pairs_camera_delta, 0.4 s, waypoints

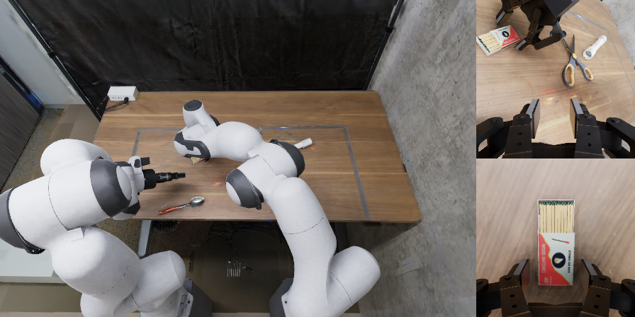R -159 -21 1296, 2 53 85, -46 -74 48, 50. L -237 69 1109, 77 -6 64, 63 -12 -77, 30. Camera 1106, -2 -53 -85

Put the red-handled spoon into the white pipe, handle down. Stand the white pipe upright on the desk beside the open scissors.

R: position x=+6 y=-26 z=-43 rotation rx=+0.9 ry=+1.0 rz=-0.6 grip=+7 | L: position x=+4 y=+19 z=-2 rotation rx=+4.2 ry=-9.5 rz=+15.6 grip=+1
